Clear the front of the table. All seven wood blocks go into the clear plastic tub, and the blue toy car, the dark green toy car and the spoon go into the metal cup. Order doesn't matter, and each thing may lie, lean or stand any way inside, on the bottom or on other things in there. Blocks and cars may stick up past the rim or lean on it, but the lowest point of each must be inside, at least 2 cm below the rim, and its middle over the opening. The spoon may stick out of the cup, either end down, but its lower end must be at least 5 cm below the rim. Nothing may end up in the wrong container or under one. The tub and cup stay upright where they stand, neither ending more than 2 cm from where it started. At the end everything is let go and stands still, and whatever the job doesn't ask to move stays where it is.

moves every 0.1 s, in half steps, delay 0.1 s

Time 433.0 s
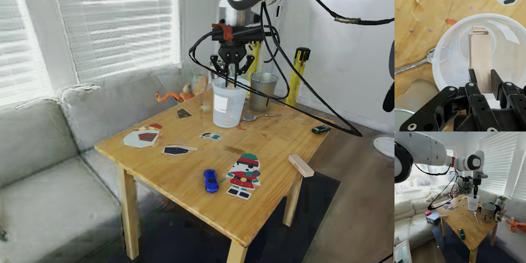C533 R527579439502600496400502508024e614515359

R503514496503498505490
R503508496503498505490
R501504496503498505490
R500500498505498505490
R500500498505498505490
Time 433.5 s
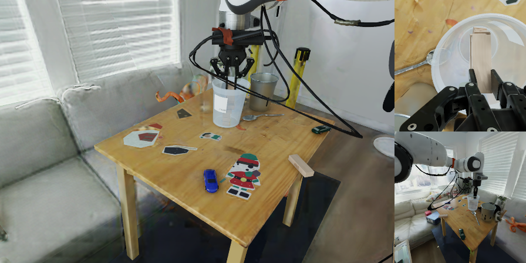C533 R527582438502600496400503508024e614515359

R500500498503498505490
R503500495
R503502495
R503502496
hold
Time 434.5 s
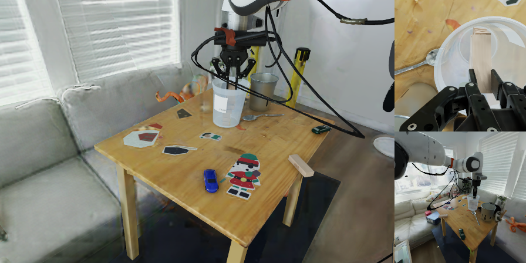C533 R527581438500600498400501507024e616513357

R498486502500500500519
R498460502500500500519
R498434500500500500510
R518420473490496500500
R540418445476492499500
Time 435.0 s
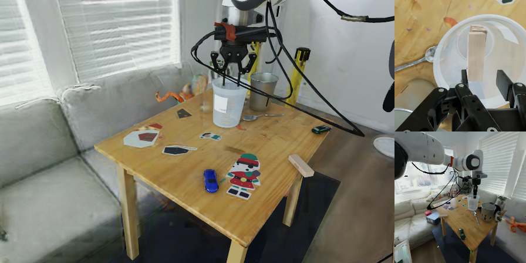C533 R527578438499600499400499507043e616513357

R552440425467488499500
R558462414461488500500
R558480414461488500500
R560502408459486500500
R558514404459486500500
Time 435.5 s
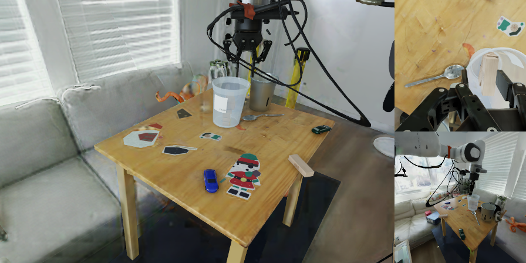C533 R535568428500599485400501501042e621510355

R558518404459486500500
R558524406462488498500
R558530408462488498500
R557534410462488498500
R555540411460488498500
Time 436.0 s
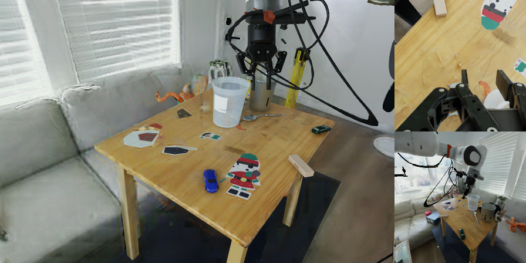C533 R546573413505593463400501491042e626507353

R554544413460488498500
R551544419460488498500
R547548422462488496500
R544548423462490496500
R539544430464490497500
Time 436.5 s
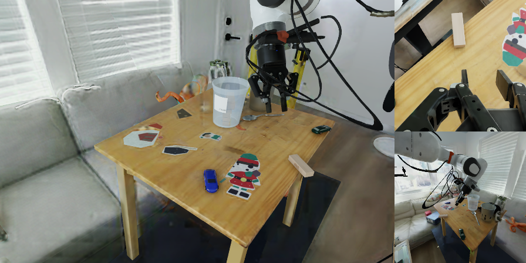C533 R555584399512583445402502481042e627506352

R527530446470494496500
R521524455474494497500
R515518464476496497500
R513516468478496498500
R510514471478498498500
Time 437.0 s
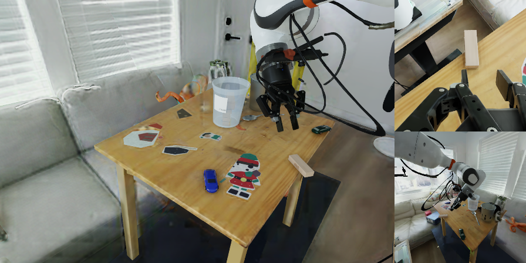C533 R562592391518574435403502476042e627506353

R505510476480498498500
R499502484484500499500
R499498485488500500500
R499496485490502500500
R499498484490502500500
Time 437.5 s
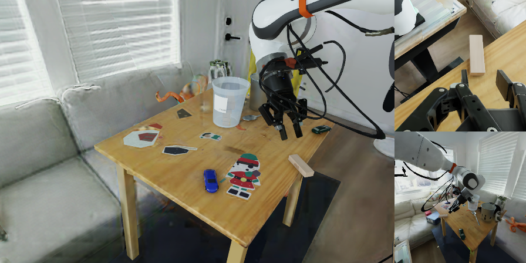C533 R564596388520570432404502473042e626507354

R501500484490502500500
R499500485489502502500
R496496489491502502500
R493492493493504503500
R491490494493504503500
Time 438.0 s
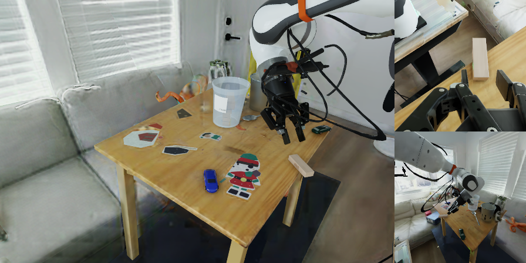C533 R565598386521568430404502472042e626507354

R491490496493504503500
R491488496495504503500
R492490498
R496492499
R498492500
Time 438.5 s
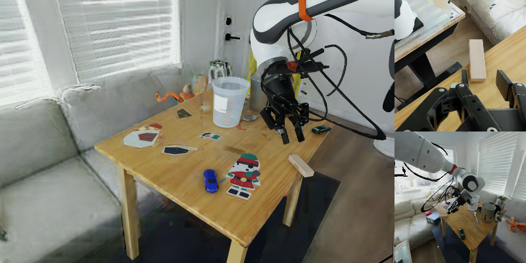C533 R564598385519567429403500474042e627507354

R498494500
R500494500
R500496500
R500496502
hold
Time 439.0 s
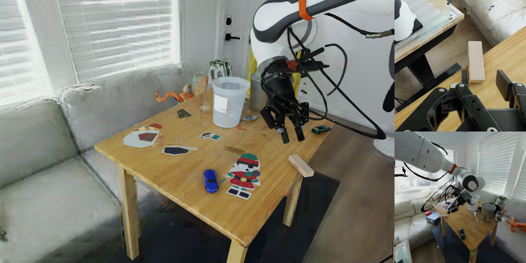C533 R564597385519567428403499474042e627507354

hold
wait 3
R502514488
R507524477
R508536469
R507542467
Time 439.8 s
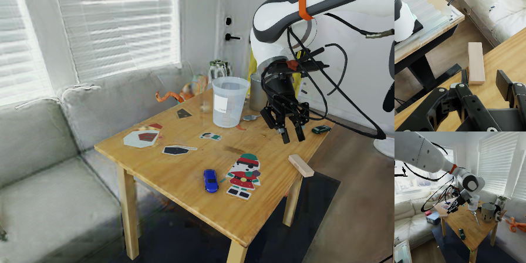C533 R565597384520566428404500474042e627507354

R504544470
R503540476
R500532480
R499528484505502503500
R499526485505502503500
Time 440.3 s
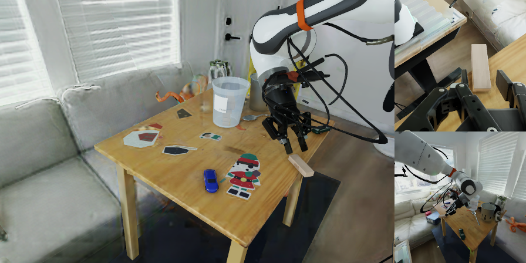C533 R566602380521564427404501473042e626507354

R497528487505502505500
R496524489505502505500
R496524491505500505500
R495524493507500506500
R495522493507500506500
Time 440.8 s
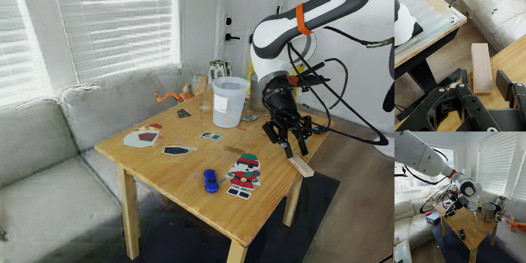C533 R566605379521564426403502474042e626507354

R495520493505500505500
R497516493505500505500
R497516495505500505500
R497514495505500505500
R495514495505500505500
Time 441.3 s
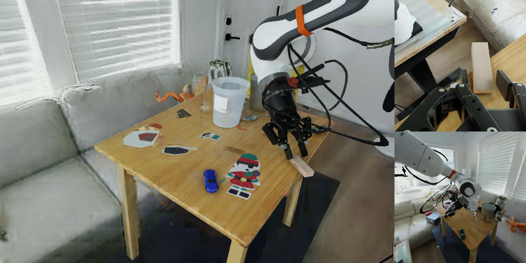C533 R566605379521565427403502474042e626507353

R497512495505500505500
R499506496
hold
R502496498
R502496500
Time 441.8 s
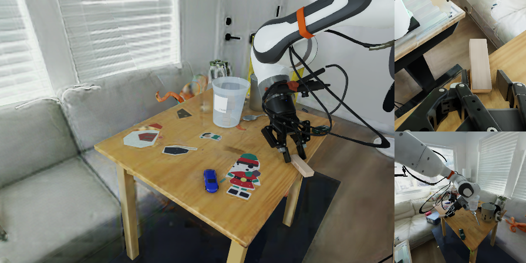C533 R565607378520567428404500474042e627506352

R502498502
hold
hold
hold
hold
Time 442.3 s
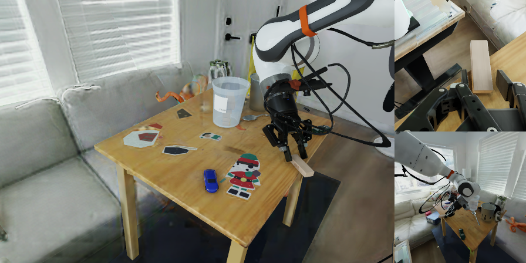C533 R566607378519567428403500474042e627506352

hold
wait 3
R500502502498500498460
R500502502498500498460
R500502502498500498462
R498502502500500500471
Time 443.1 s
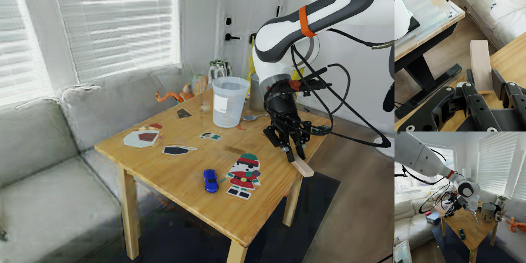C533 R566607378519567428403500474027e627506352

R498500502500500500477
R498500502500500500477
R498500502500500500477
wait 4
R497480504
R497460505
R487432522502504500490
R479408532506508499490
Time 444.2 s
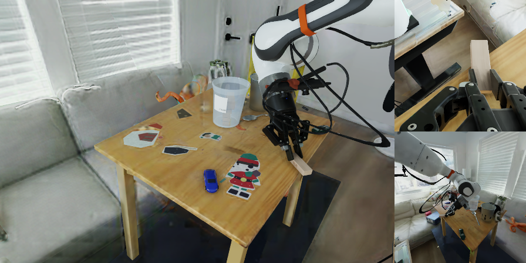C533 R565606380519568429403499474024e627506352

R466392554512512500490
R457386571518516502490
R451382582524518501490
R448384585528520502490
R448388587533520501490
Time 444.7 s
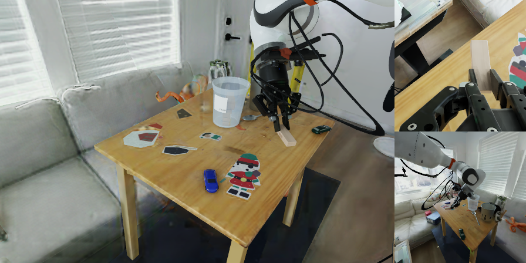C533 R555589392511576436402498482024e627506352

R451392590537520499490
R455402593541518498490
R454412595548516495490
R450424596550516496490
R446434595552516496490
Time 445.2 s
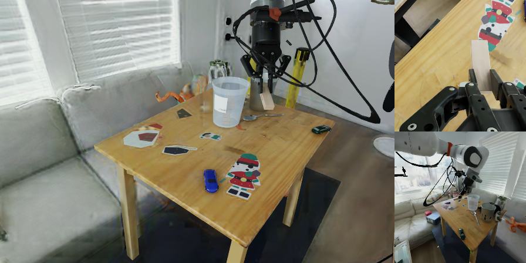C533 R545570408501590455400497493024e627506352

R448444594552516496490
R451452592552516494490
R468466569538512495490
R468474567538512495490
R472480568538512495490
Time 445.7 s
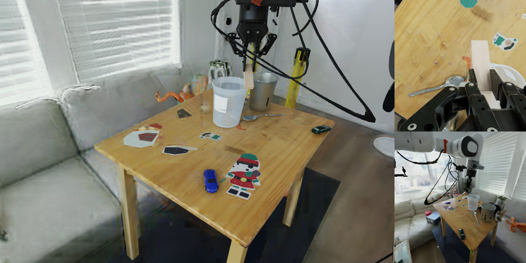C533 R535560422498598483400498501024e623508352

R475482564536510495490
R478486557529508496490
R482490549526508495490
R487492546521506496490
R489494543519506496490
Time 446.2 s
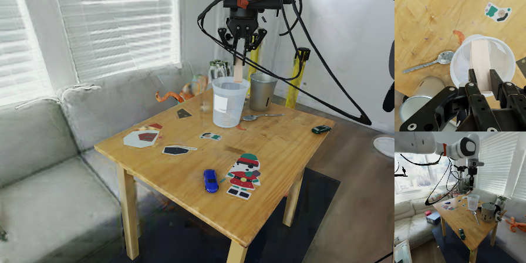C533 R530559430499600500400499505024e620509353

R496492532515504497490
R496494528511504498490
R499494526509504498490
R498494528507504497490
R496496530507502497490
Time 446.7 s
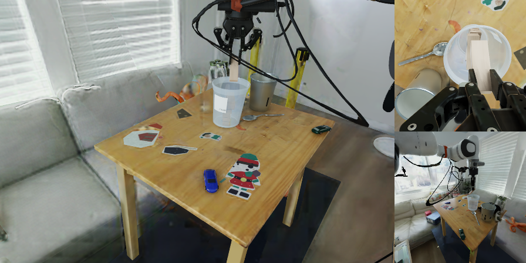C533 R527559434499600504400499506024e618510354

R496496528507502497490
R501496523505502497490
R504494519505502497490
R509492514505502497490
R510490512
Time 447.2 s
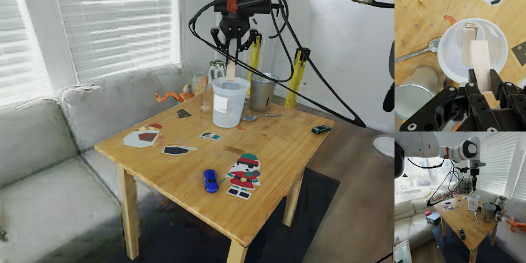C533 R525560436499600505400499506024e616512356

R512490511
R512490511
R511492506
R509496504
R508498500
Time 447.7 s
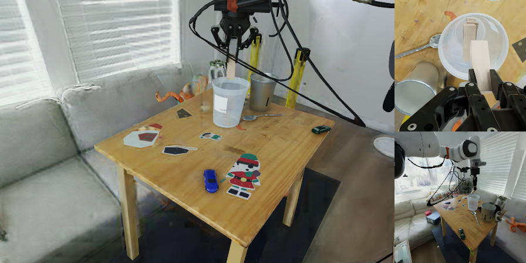C533 R526559438499600507400499507024e616512356

R507500497
R505500497
R503500496
hold
hold
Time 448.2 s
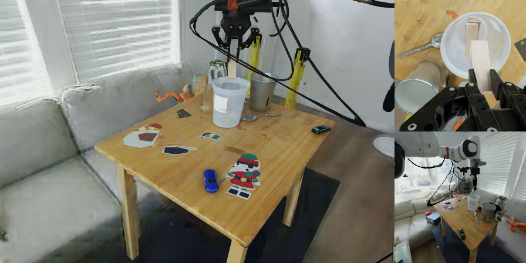C533 R527559438500600507400500507024e616512356

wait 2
R501514494
R500528490
R501544486
R500554482
R496552481
R498544479
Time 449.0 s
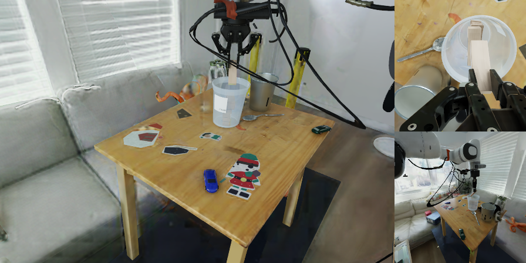C533 R527564437502600505400502508024e616512356

R500534480
R502526482
R501522484
R501520484
R501516486
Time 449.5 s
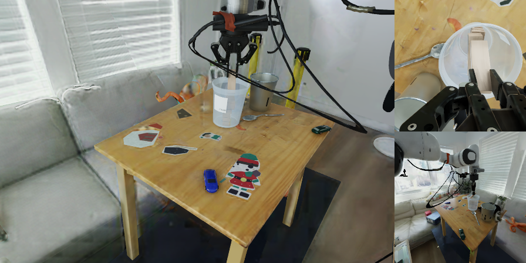C533 R527570435502600505400502507024e617511354

R500516488
R500516488
R500514490
R500510490
R500506492
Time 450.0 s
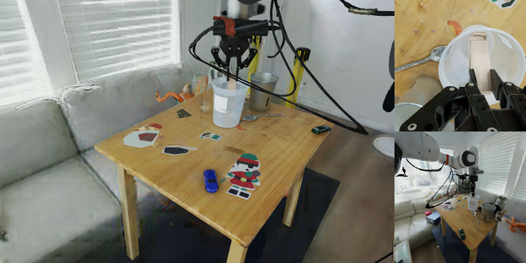C533 R527573434502600505400502507024e618510353

R500502492505498505490
R498502491505498505490
R498502491
R502504492
R504506493
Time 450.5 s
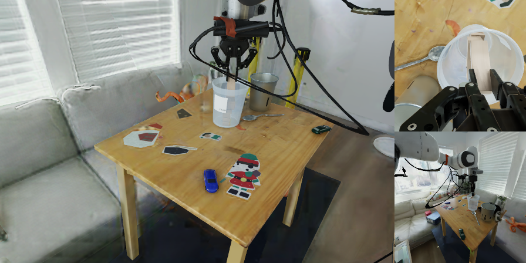C533 R526572434501600507400500507024e619510353

R505506497
R502506500
hold
hold
R497500504
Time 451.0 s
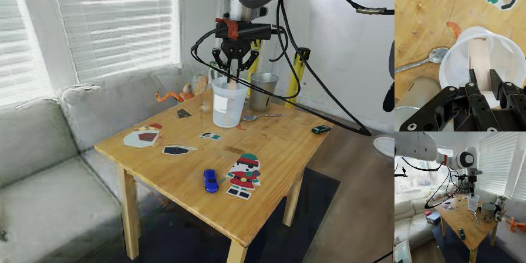C533 R527573433500600507400500506024e620508351

R497498504
R497498504
R497498504
R497498504
R497498504
R497498504
R497490504498502500514
R497484504498502500510
R500458502498500498510
R504438499
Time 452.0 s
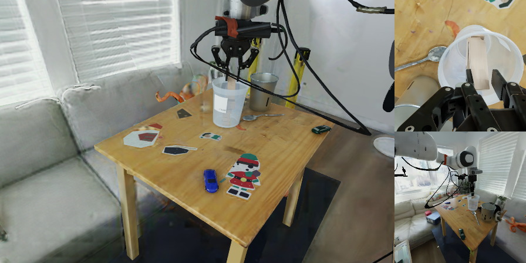C533 R526571433499600508400499507033e620508351

R527432497488510498500
R547434497482520498500
R572456498471532500500
R587474495464538505500
R594488491462542508500
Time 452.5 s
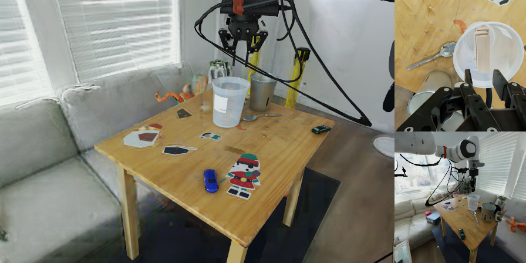C533 R533560435500600502402500518034e622508352

R599494485461542510500
R598498479461542512500
R600500471462542515500
R600506469461544519500
R600512469463544521500
